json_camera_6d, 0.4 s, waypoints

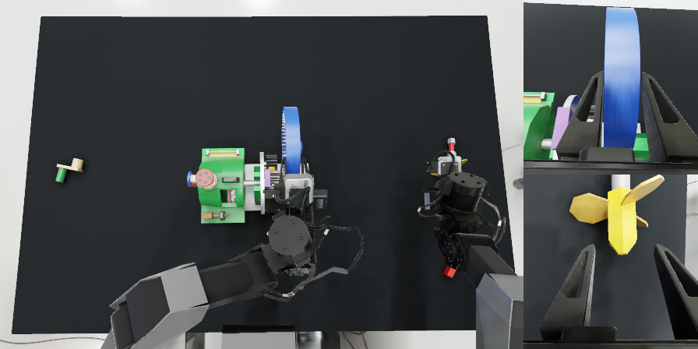R 432 22 780, 45 -42 79, 86 -2 -51, 44. L 58 -20 635, 0 -88 48, 100 -1 -2, 26. Camera 853, 0 -14 -99
{"right": {"position": [0.432, 0.022, 0.780], "rotation": [-0.230, -0.908, -0.349, 0.860, -0.022, -0.509], "gripper": 0.044}, "left": {"position": [0.058, -0.020, 0.635], "rotation": [-0.025, -0.475, -0.879, 1.000, -0.015, -0.020], "gripper": 0.026}}

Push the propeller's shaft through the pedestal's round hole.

{"right": {"position": [0.438, 0.023, 0.788], "rotation": [-0.228, -0.917, -0.329, 0.856, -0.028, -0.516], "gripper": 0.044}, "left": {"position": [0.058, -0.011, 0.638], "rotation": [-0.020, -0.477, -0.879, 1.000, -0.013, -0.015], "gripper": 0.000}}
